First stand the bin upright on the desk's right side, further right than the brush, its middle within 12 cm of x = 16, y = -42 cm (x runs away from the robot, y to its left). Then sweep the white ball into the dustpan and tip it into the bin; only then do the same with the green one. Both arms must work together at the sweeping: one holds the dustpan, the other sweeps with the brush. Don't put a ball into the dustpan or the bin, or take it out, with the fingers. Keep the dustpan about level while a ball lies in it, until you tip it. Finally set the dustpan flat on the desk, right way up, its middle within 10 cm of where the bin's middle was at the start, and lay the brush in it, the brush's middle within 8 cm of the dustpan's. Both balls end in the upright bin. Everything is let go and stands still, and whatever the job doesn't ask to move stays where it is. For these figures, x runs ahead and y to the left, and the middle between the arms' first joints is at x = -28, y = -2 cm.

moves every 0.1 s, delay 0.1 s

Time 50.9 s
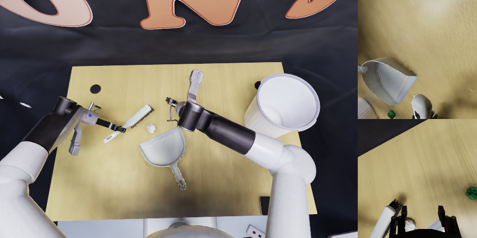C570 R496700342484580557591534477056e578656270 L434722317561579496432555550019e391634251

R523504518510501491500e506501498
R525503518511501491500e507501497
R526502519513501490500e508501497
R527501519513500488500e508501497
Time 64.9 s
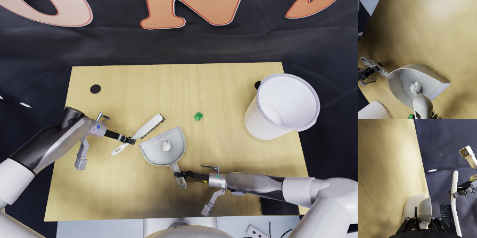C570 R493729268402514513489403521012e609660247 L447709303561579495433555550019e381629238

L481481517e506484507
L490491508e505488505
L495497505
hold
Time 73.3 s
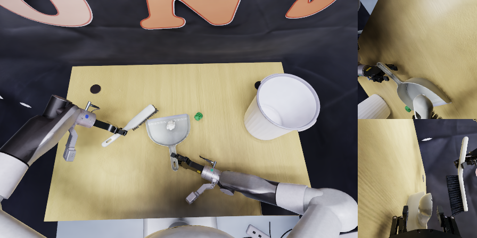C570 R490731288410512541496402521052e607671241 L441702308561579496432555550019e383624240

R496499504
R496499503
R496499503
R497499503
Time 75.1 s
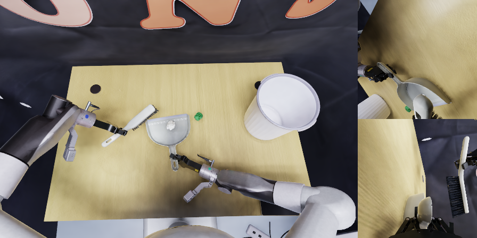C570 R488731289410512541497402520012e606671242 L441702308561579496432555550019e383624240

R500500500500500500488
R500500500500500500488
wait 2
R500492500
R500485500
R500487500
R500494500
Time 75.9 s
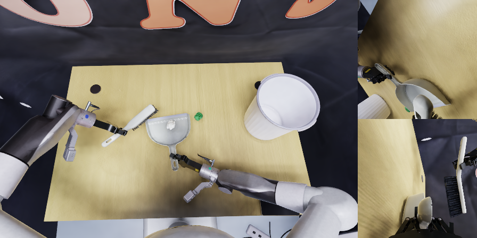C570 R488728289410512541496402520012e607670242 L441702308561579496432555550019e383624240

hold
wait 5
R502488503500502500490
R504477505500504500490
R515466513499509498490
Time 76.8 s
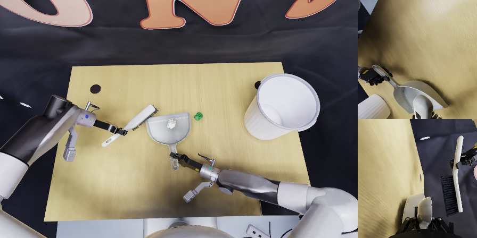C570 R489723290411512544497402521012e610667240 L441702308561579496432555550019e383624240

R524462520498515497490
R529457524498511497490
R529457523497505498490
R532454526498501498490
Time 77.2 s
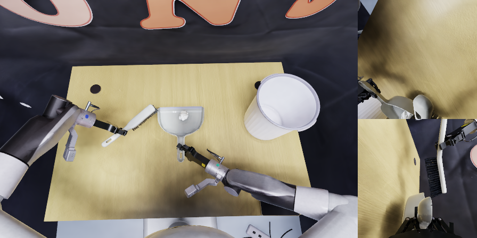C570 R500707299419519556496404526012e618657234 L441702308561579496432555550019e383624240

R532455524497496499490
R534454524498492500490
R536454524499489500490
R539454523499487500490
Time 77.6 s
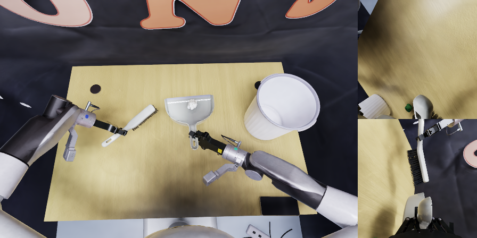C570 R510691305414522545493405531012e623647228 L441702308561579496432555550019e383624240

R539454520499485501490
R541455515500485502490
R541456510501484503490
R539459503502486504490
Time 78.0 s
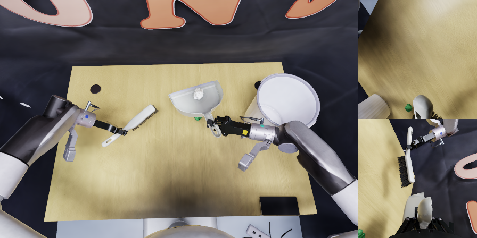C570 R528671309404519519487406531012e625641227 L441702308561579496432555550019e383624240

R537463498503488505490
R531473493502492504490
R525481493502496503490
R519488492502498502490
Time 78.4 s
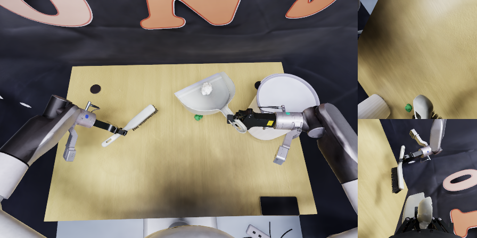C570 R539659307401514508489404527012e624641228 L441702308561579496432555550019e383624240

R515496492501498503490e497541490
R513501491499498503490e496537491
R515500491499500503490e497527489
R514501492499501503490
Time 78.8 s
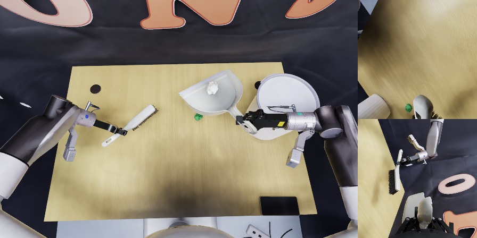C570 R545654304401512506490403524012e624651224 L441702308561579496432555550019e383624240

R510500491
R510499491500501501490
R510498491501502501490
R511499490500502501490
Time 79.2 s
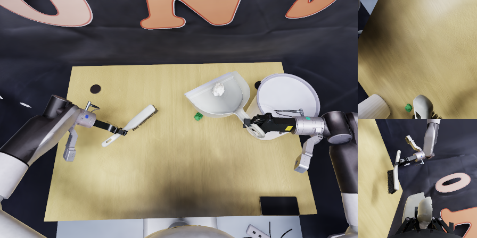C570 R549653301401509508493403523012e624654219 L441702308561579496432555550019e383624240

R511501489500502501490
R511501490500503501490
R510500490499503501490
R510503489499503500490
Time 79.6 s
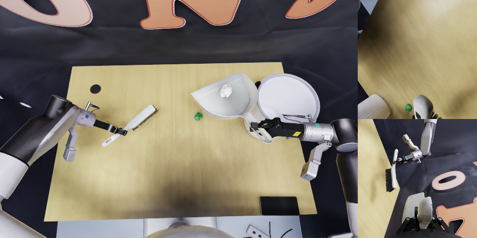C570 R554651297401507512495403522012e625656212 L441702308561579496432555550019e383624240

R511502489500504500490e498511481
R511503490500504500490e496516481
R511501490499504502490
R511502490499505501490
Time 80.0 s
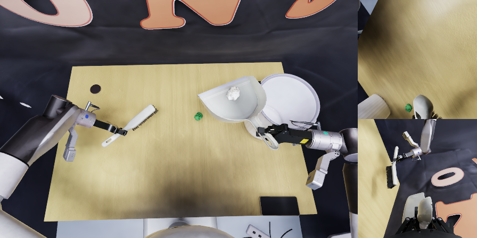C570 R558650293402508517496402521012e625659205 L441702308561579496432555550019e383624240

R511503490499505501490
R511503490500505501490
R511502490500506501490
R511502490499506500490
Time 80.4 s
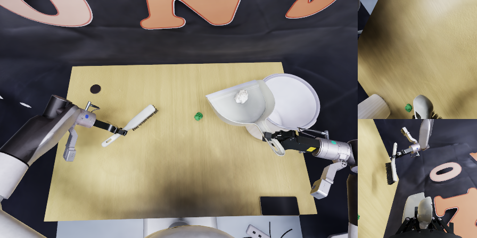C570 R563650289403507524498402521012e623664198 L441702308561579496432555550019e383624240

R511502491499506500490
R512502491500507501490
R512503490500507500490e494502476
R512503490499507500490e495498475
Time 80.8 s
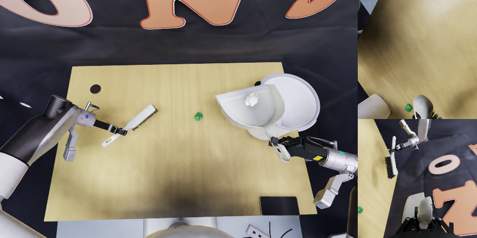C570 R567650286406507533500402521012e619669191 L441702308561579496432555550019e383624240

R511506490498507499490
R512505491498508500490
R512504491499507500490
R512504491499507499490e492498477
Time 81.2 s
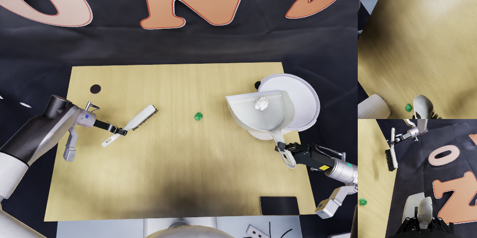C570 R572651282410508542502403522012e616670182 L441702308561579496432555550019e383624240

R512504491499508499490e492495476
R512506490498508499490
R513506491498508500490
R513505492498509499490
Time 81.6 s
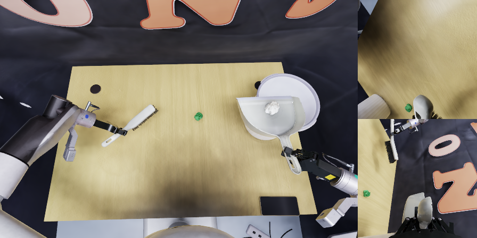C570 R577652279415510552503403523012e612670173 L441702308561579496432555550019e383624240

R513505492498509499490e488496478
R512505491499508499490e489494477
R512507491498508498490
R513501495496509500490
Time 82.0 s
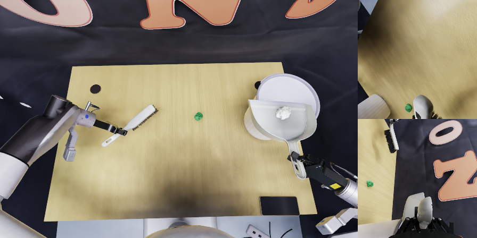C570 R582654276423513562504403525012e608669165 L441702308561579496432555550019e383624240

R513496499494510501490
R512495500494508501490e499485487
R507484512490506505490e515472498
R503475524484505508490
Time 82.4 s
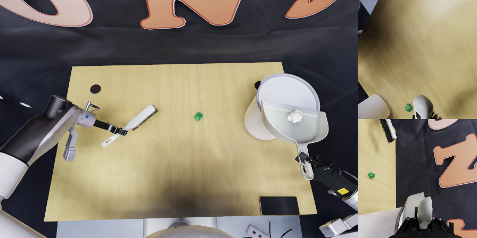C570 R587650277430516570510406531012e607666162 L441702308561579496432555550019e383624240

R500472529484504508490
R501472530485505508490
R501473530485506509490
R500474530486507509490
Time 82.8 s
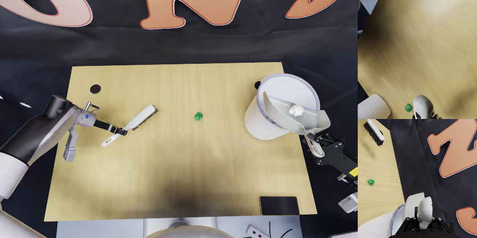C570 R587638288433522571526418550012e617655170 L441702308561579496432555550019e383624240

R501476529486508509490
R501476528486508509490
R502477527487508509490
R502477527488509509490
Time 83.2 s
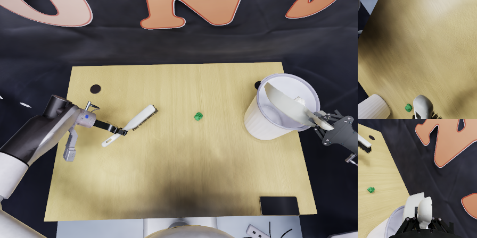C570 R588628300439529574544435562012e624647182 L441702308561579496432555550019e383624240

R503479526488510509490
R503480524488510509490
R504482523488510509490
R504482522489511509490
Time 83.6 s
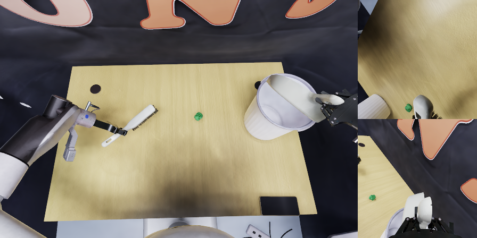C570 R590619312447536577564457564012e628641195 L441702308561579496432555550019e383624240

R504484519490510509490
R503485516492508508490
R502491509496505504490
R500496503
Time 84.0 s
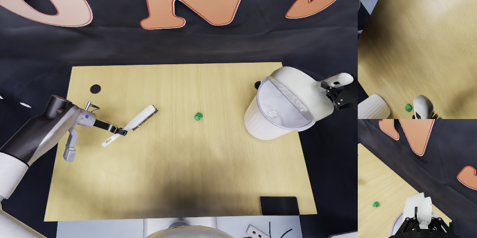C570 R591614318453540579575471560012e629637203 L441702308561579496432555550019e383624240

hold
hold
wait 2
R502501502e500500500
R506503506502501497490e500501500
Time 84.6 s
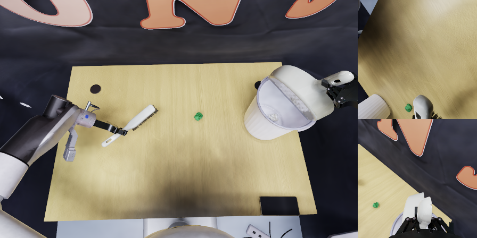C570 R591614318453540579575471559012e629636204 L441702308561579496432555550019e383624240

R512507511505503492490e500502499
R516510515507503488490e500503498
R518513517509503485490e500504497
R519515520511503482490e500506496
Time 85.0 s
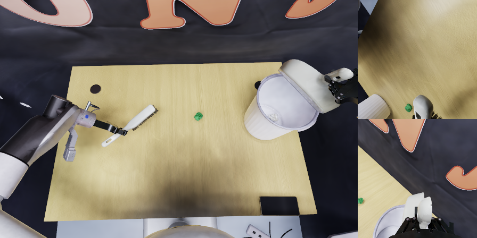C570 R598617325463538585571453552012e629637204 L441702308561579496432555550019e383624240

R517516520512502479490e500507496
R513515519513500477490e500508497
R505516517513497476490e499509497
R496518514514493475490e499510497
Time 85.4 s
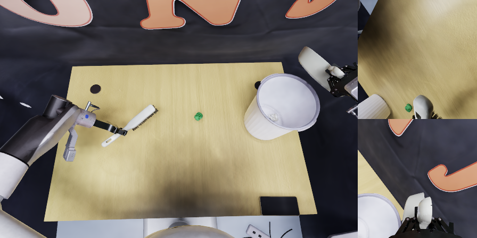C570 R604623333476531592549422539012e629640203 L441702308561579496432555550019e383624240

R486521511514490474490e499511497
R475526507512487475490e499511498
R463530502511483476490e499511500
R454534496510479476490e498512500
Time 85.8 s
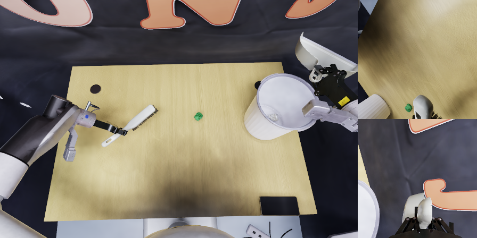C570 R596632337470523593514405528012e628644202 L441702308561579496432555550019e383624240

R447540489508476478490e498513501
R442543482507475480490e498512502
R440547474505474482490e498512502
R441550468503473484490e498511502
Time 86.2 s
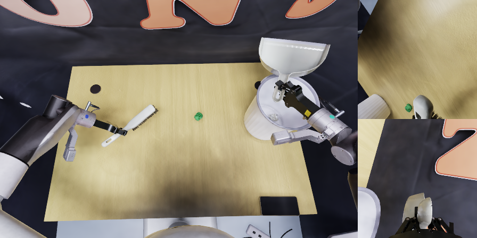C570 R574649331447526581474405514012e628648203 L441702308561579496432555550019e383624240

R447548464502474487490e498511503
R453546461500475489490e498510503
R460542461499477490490e498509504
R467535464498481491490e498507504
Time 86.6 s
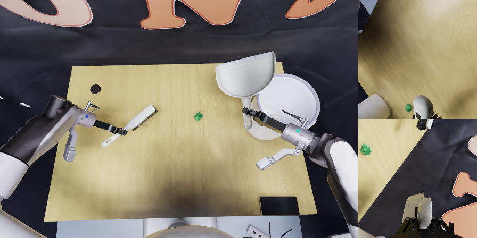C570 R553669316427538557452412498012e627652204 L441702308561579496432555550019e383624240

R475528469498485494490e498506503
R482520476499488496490e499505502
R490512485499493498490e499503501
R495504494e500501500
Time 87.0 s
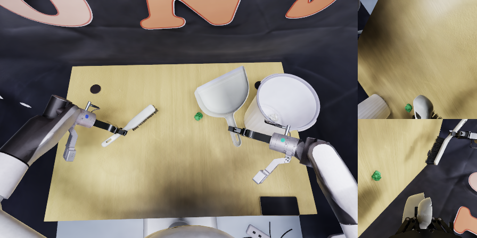C570 R544680305421546541446416489012e626654205 L441702308561579496432555550019e383624240

R498502498
R499502499
hold
hold
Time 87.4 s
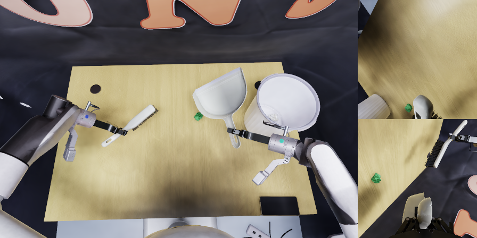C570 R543680304420546540446416489012e626654205 L441702308561579496432555550019e383624240

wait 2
R500504498499500501490e499504498
R502516495497500506490e495516492
R504532489494501512490e490531483
R506549480490503517490e483541474
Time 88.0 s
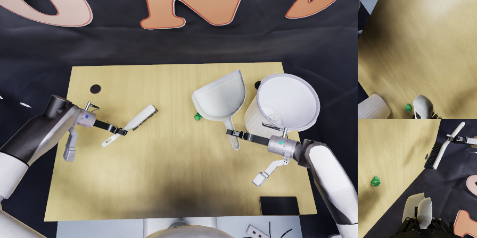C570 R544686302417540538453412491012e623661201 L441702308561579496432555550019e383624240

R504560469487504520490e476545465
R502565460484504521490e470543460
R498562454483505521490e466538458
R495554453484506519490e466529459
